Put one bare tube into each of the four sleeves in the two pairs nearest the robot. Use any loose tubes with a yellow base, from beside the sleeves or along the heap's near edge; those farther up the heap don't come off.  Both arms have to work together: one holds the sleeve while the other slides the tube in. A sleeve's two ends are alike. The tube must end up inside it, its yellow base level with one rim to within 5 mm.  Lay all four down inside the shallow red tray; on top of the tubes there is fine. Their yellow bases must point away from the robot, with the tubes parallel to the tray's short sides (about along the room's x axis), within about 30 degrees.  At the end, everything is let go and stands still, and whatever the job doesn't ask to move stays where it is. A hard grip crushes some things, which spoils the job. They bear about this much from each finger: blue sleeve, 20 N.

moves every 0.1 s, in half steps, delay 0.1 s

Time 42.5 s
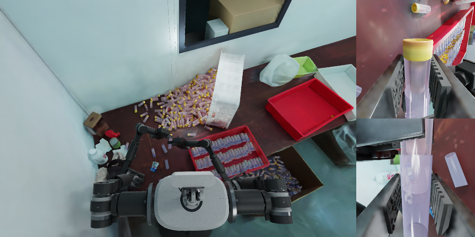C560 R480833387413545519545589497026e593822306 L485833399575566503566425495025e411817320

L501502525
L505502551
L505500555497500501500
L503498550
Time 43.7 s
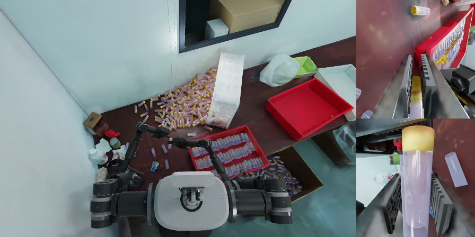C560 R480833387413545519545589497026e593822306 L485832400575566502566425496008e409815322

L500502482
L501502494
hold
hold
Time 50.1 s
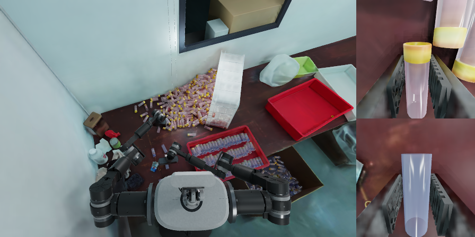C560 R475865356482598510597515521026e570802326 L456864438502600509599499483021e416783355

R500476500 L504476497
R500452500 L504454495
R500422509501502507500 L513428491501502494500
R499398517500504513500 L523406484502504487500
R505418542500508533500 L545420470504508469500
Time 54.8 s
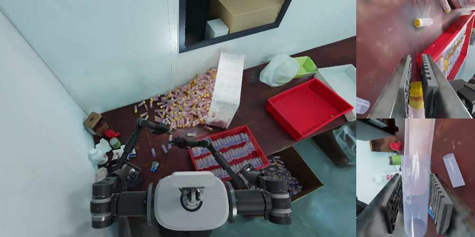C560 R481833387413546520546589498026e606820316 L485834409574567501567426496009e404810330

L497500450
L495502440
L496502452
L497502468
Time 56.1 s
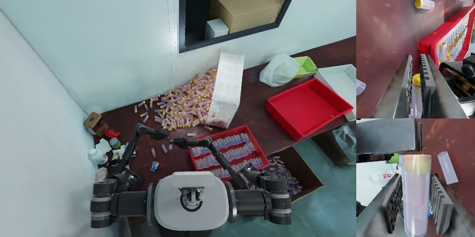C560 R484834387415550518551586499026e609819319 L483834399574567501567426495008e402814322

R608500505503484461500 L431506580517506521523
R620498508503482455500 L412510582520508527508
R625496511507482452500e552454564 L402514582523508531500
R629494512510482451500e548454558 L396516584522508533500
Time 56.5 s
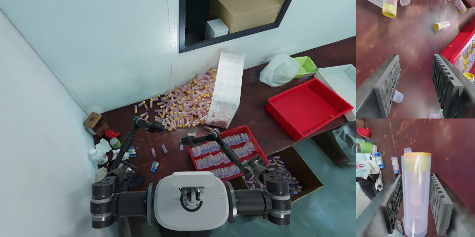C560 R507835386432573509574567509026e621812331 L469836415563578506577439483031e397806332

R625492511509482453500 L399514583522508533500e477458535
R626494509511480454500 L400512581523508531500e481462531
R627496507512480455500 L402514580521508530500
R607524508515484454500 L401516579523508531500
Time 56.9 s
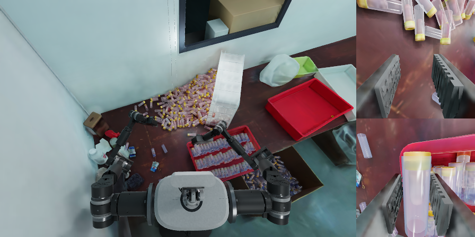C560 R534835387461592506590537525026e630802341 L448840432544588517587463468031e391798340

R590552507518488453500 L401514579523508531500
R547568503513494464500 L409514572519508529500
R511574501508500473500 L414512565518506526500
R497556496504500486500e474522485 L438508548513504519500
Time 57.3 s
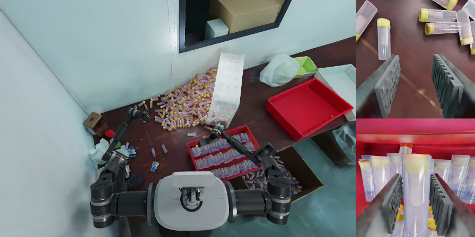C560 R550846389490598516594505533026e635797344 L428844448525592530590489458031e387791344

R494536493e488520483 L457506530507504512500
R498520495 L480502515504502506500
R501506498 L494500504
hold
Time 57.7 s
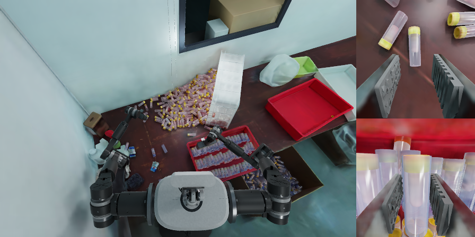C560 R549853388493598517594501533026e631800342 L420845454518592535590499456031e385788346

hold
hold
R501502498500500500514 L501500503
R500502500500500500514 L502500505500496500500
R498478499500500500505 L503500508
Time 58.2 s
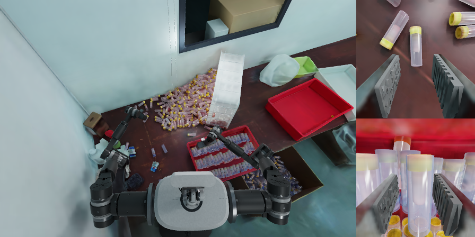C560 R549853388493598517594501533037e631800343 L420845454517592535590499457031e385788346

R498454499 L505500509500496500500
R482442476500494500500 L505502509
R466438451500490500500 L506506507
R448462422500486500500 L504510506
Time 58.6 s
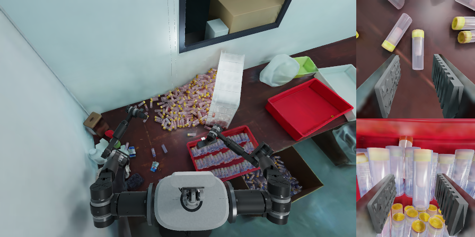C560 R549845385494599516594500535039e630798344 L420845456516592535591500460031e387787347

R434490405500482500500 L502512505
R430500392498480499500 L502512505
R431500394498482499500 L502514505
R431500394497482501500 L505512504
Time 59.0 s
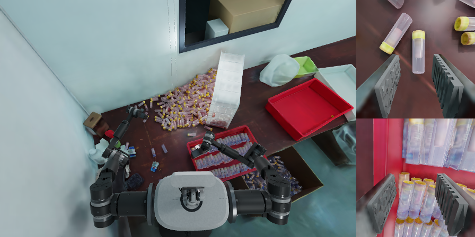C560 R536841365493599514589500546039e620801343 L420848457516592536591500460031e388787348

R430502392497480501500 L505512504
R430506392498480499500 L502512505
R431508392498480499500 L503510504
R431510392497482501500 L503508504
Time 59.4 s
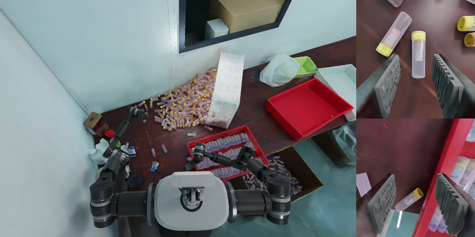C560 R522842343492599512581499558039e607804339 L421850458516592535591500460031e390787348

R431514392497482501500 L503508504
R442528413498484499500 L501506503
R451542430498488499500 L502506501
R473544463498494499500 L502504501
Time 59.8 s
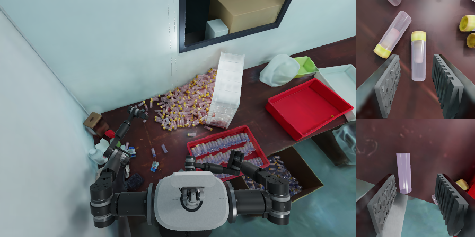C560 R510847323491599510574500568039e594807332 L421852459516592535591500460031e391786349

R490542489 L501504503
R500524500 L501504503
R503508499
hold
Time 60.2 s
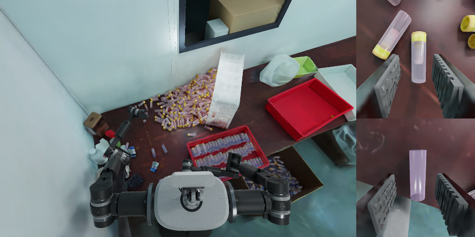C560 R506853320490599510573500569039e593809329 L421852459516592535592500460031e391786349

hold
R498520504 L506518507502498501500
R498542508499498502500 L513536515
R501546507 L516540514
R502542505 L509538513
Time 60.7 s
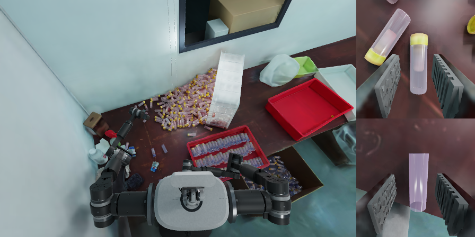C560 R506858321489599509572501569039e595810328 L422857461515592537592500460031e394786350

R499534502 L508530511
R499528502 L507524508
R499518502500502500495 L505514504500500500495
R500508500500502500495 L502506501500500500495
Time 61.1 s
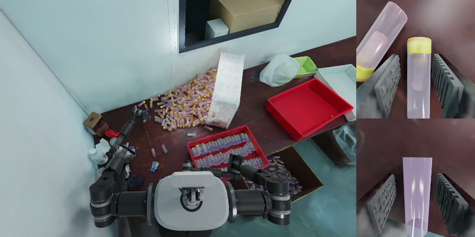C560 R505865322489599509572501569038e596812327 L424863464515592537592501460029e399784352

R501504498500500500492 L500504500500500500492
R501502498500500500492 L500504500500500500492
R500502500500500500492 L502500501500500500492
R500500500500500500492 L500500500500500500494
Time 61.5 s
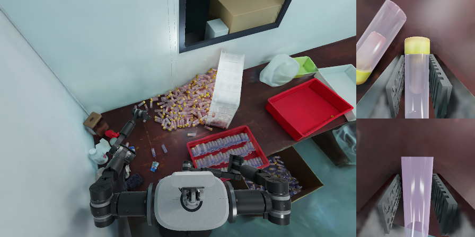C560 R505866322489599509572501569028e596812326 L424864464515592537592501460021e399784353

R502500501500500500494 L500500500500500500495
R500500500500500500495 L500500500500500500495
R500500500500500500495 L500500500500500500506
R500476500500500500506 L503478499
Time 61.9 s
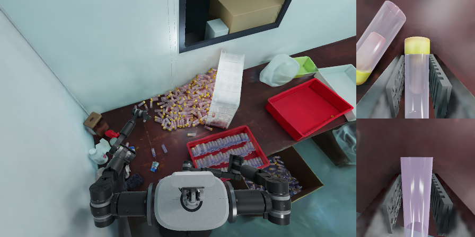C560 R505866322489599509572501569026e596812326 L424864464515592537592501460021e399784353

R500454500 L506458496
R492426512500504504500 L517432488500502496500
R488404521500506509500 L526414482499502493500
R474424561497520525500 L558430466496506480500
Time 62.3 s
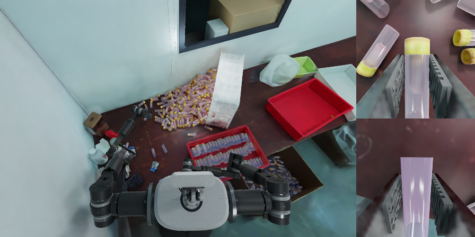C560 R506855324489599510574501567026e596810328 L428852462518592536591498459021e397785351

R462448595492536540500 L585454447495510469500
R465470612490542544500 L593466440495510464500
R467484617490542544500 L592474437492510465500
R468486615490544544500 L596474437490510464500
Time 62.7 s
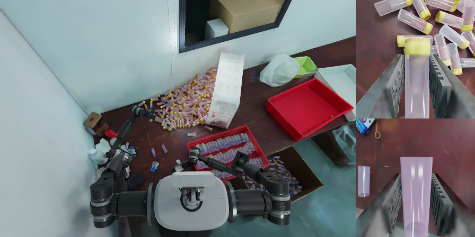C560 R496843343462592510583529547026e601811329 L445842451540587530586476454021e395790347

R469488612488542543500e521532455 L595474439490510464500e529542472
R465488612489542546500e507532448 L597474435493510463500e535544468
R463488611489544546500 L601474437493510463500
R464486609488542545500 L600476434490512464500
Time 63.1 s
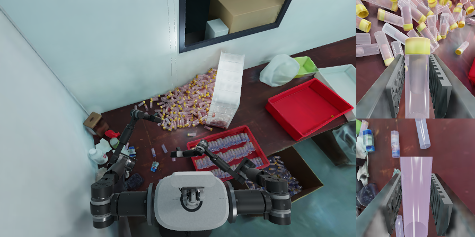C560 R487838368437574521577561518026e606817321 L465836438564574521572452451021e399799341

R464488609488540545500 L599474436491512463500
R464488600490538540500 L584478440493508468500
R468490587489534537500e445510461 L572482441493506472500
R475490563493524528500e456504471 L537494449494506484500
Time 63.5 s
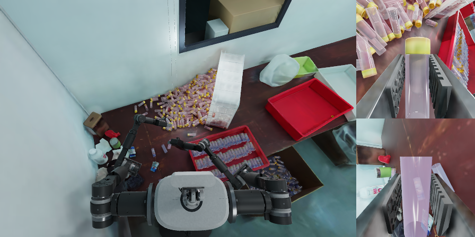C560 R480835391424554537555583493026e601820313 L485831425582557512554433449021e405806334

R483496541494518517500 L504504458498502495500
R491498518498508510500 L497504479
R496500503 L497504492
L498502499
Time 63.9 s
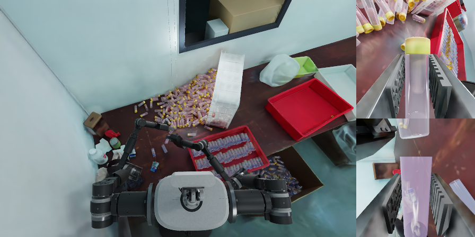C560 R476834399422546543544589485026e595821310 L488830417585552509549429449021e406810329

hold
hold
L501502494499502502504
L501504489498504504500
L499502488
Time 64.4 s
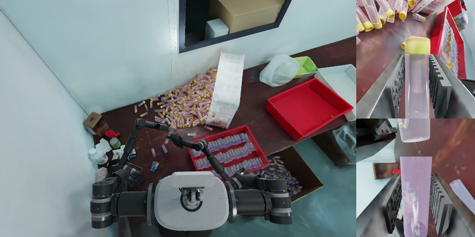C560 R476834399422546543543589485026e595821310 L488831417585553508549429449021e406810329

L496500489
L496502489497498501500
L496502489
L495502491492492503500
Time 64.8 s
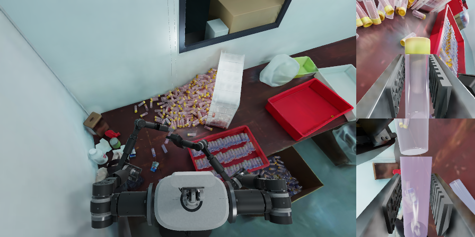C560 R476834399422546543543589485026e595821310 L487830415584553508550429450021e405811328

L493506492484486506500
L492508489481482507500
L491508491481480508500
L491508487481484507500
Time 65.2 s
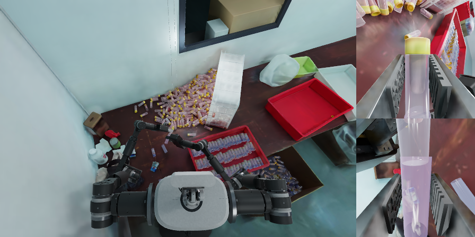C560 R476834398422545543543589485026e595821310 L485832413580558511558426465021e405813325

L490506484484486506500
L492504485492492503500
L495502487
L497502492
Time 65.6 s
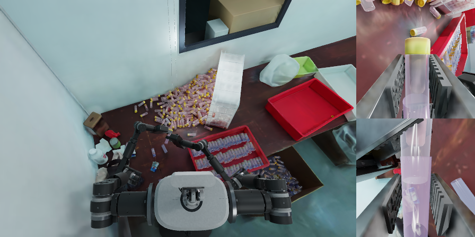C560 R476834398422545543543589485026e595821310 L483833410578562512563426477021e406814323

hold
hold
hold
L500500500500500500514
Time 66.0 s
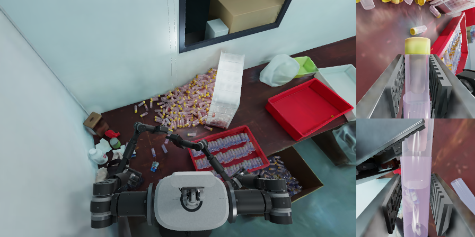C560 R476834398422545543543589485026e595821310 L483833410578562512563426477021e405815323

L500500500500500500511
L505502513492508503500
L510504525485516504500
L515498543481520507500
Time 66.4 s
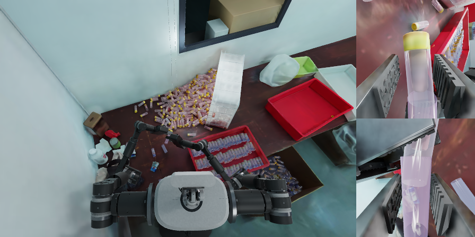C560 R476834398422545543543589485026e595821310 L484835410577564505563425478032e406811327

L516498550478524509500
L514496544481520508500
L514490535487514505500
L509492522495508502477
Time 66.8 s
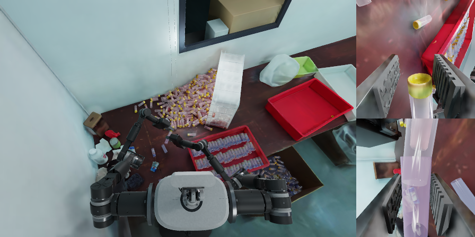C560 R476834398422545543543589485026e595821310 L486836418573567484564426480032e411794346

L505494513499502502477
L495494487500500500491
L487498461
L480504444
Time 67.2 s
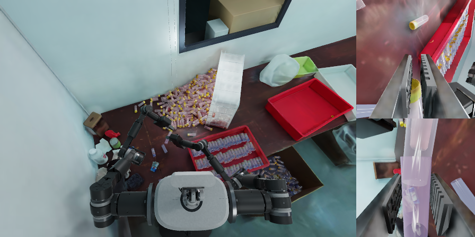C560 R476834398422545543543589484026e595821310 L487833418572566482563425479008e412791349

L477502436
L482504449
L487506463
L493504481
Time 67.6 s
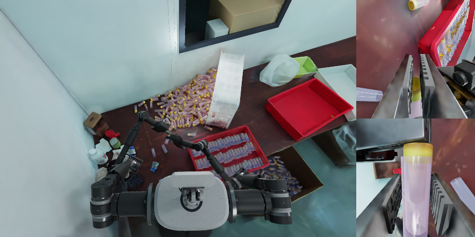C560 R476834398422545543543589484026e595821309 L484833407573566481563425479007e407800340

L498502495
hold
hold
R526500492501496489500 L501500521499498502500
R550500484503490479500 L503498541499496502500
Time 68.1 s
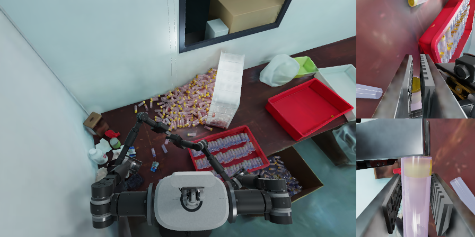C560 R477835397422547542545588484026e596821310 L483834406572566481563425480007e406802339

R584498486499482473500 L489500557498476510523
R611498490495478469500 L475502563494458517523
R628500501496476463500 L463508555492452521508
R634500506496472461500 L457510553492446523500
